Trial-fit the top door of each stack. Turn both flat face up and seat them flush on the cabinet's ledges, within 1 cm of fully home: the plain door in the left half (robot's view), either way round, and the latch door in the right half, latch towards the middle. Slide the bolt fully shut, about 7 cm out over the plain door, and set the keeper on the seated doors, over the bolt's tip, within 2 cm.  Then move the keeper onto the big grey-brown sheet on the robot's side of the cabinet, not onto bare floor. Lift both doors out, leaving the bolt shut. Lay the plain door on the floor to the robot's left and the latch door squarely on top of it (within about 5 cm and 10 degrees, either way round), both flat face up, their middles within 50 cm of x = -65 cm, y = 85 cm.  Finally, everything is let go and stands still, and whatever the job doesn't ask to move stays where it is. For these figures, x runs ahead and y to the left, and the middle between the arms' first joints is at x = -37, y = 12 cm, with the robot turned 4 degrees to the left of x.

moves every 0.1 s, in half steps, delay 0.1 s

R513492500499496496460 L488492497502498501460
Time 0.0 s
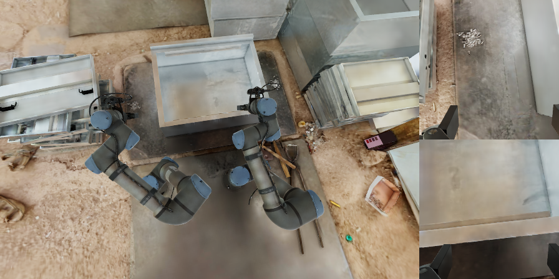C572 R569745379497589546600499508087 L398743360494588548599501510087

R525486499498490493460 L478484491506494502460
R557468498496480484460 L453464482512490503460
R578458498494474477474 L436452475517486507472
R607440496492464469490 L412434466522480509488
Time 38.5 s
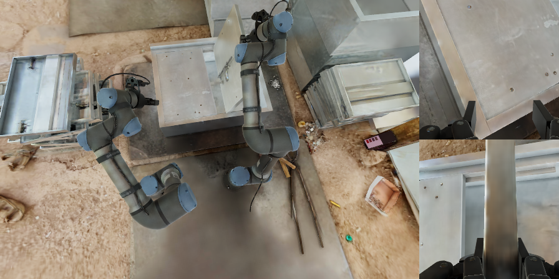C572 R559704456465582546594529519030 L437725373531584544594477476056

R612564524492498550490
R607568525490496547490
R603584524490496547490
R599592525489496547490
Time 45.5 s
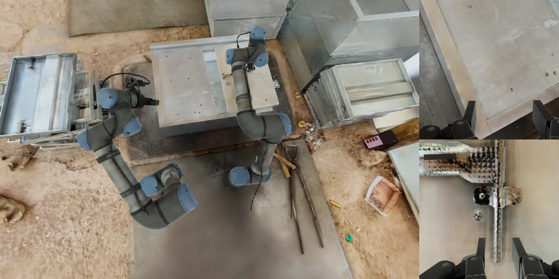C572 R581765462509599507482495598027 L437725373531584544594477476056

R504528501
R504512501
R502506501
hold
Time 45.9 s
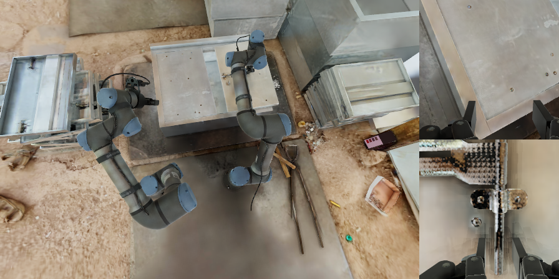C572 R581769462509599507482494598027 L437725373531584544594477476056

hold
R502502501
R502504501
R502506501
R500508500
R500508500
R500508500
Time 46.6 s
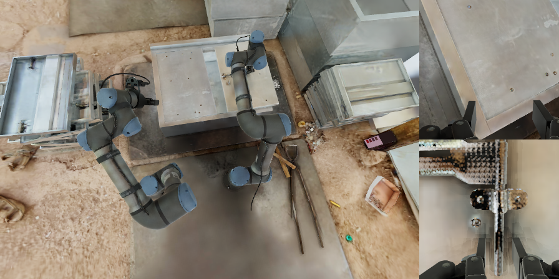C572 R581770462509599507482494598027 L437725373531584544594477476056

R502508501
R502508501
R502508501
R502508501
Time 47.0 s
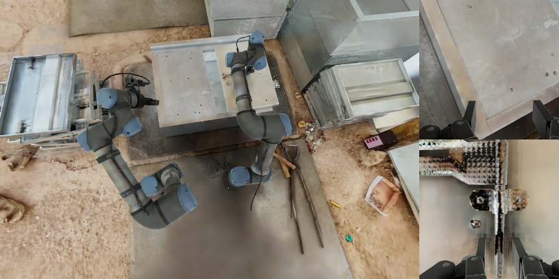C572 R582771462509599507482494598027 L437725373531584544594477476056

R502510501
R500508500
R500508500
R500508500
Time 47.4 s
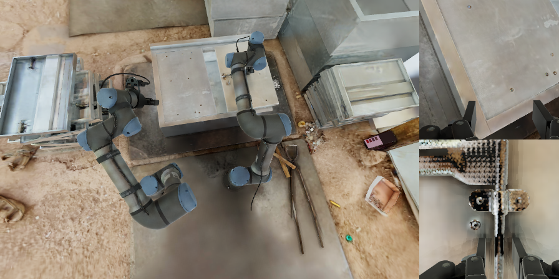C572 R582772462509599507482494598027 L437725373531584544594477476056

R502508501
R502510501
R500500500
hold
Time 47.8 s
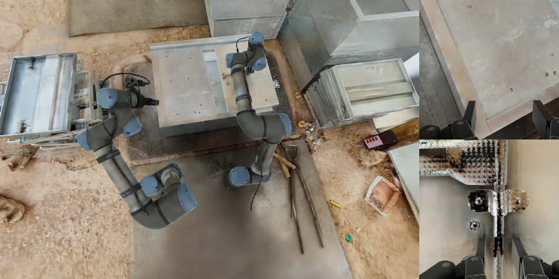C572 R582772463509599508482494598027 L437725373531584544594477476056

R500498500
hold
R500498500
hold
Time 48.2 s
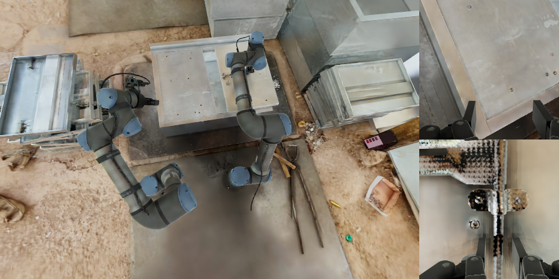C572 R582771463509599507482494598027 L437725373531584544594477476056

R500500500500500500473
R500500500502500501473
R500500500502500501475
R500500500500500500490
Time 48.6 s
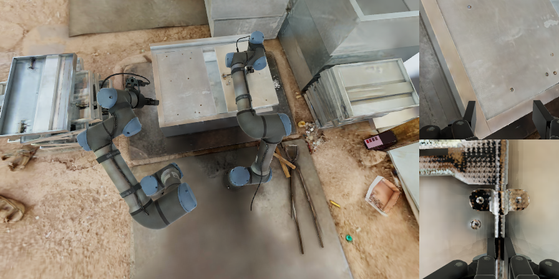C572 R582771463509599508482494598010 L437725373531584544594477476056

R500500500500500500490
R500500500500500500490
hold
hold
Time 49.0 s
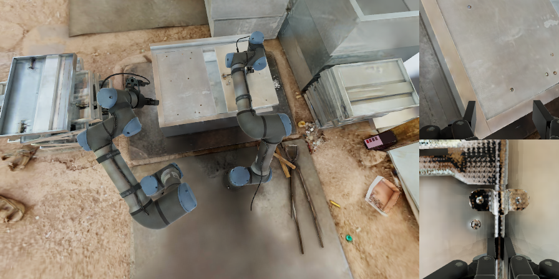C572 R582771463509599508482494598010 L437725373531584544594477476056

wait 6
R498498499
R496496499
R487494496
R476492495
R457492492
R446490491
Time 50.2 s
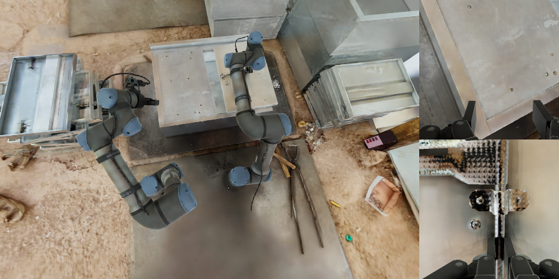C572 R579771462509599508482494598010 L437725373531584544594477476056

R437492488
R439494488
R445496488
R454496493
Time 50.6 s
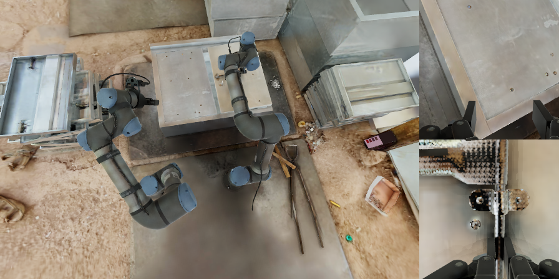C572 R568771460509599507482494598010 L437725373531584544594477476056

R468496495500500500490
R476498497
R490504497499500504490
R494508500500500506490
